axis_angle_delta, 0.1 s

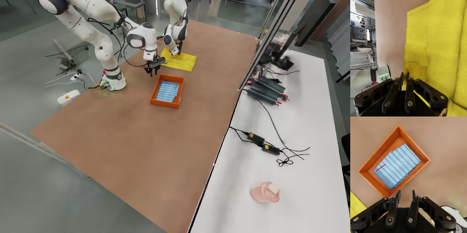R 321 -414 171, 0 1 -100, -39 -92 -1, 39. L 228 131 82, -15 73 -67, 16 -65 -74, 12. Camera 873 -1142 877, -24 53 -81, 88 48 5

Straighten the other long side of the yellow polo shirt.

right position: 0.0 0.0 0.0; gripper: 4.0
left position: -0.5 -0.2 1.6; rotation: 0.19 0.81 -0.56 1.4; gripper: 0.0
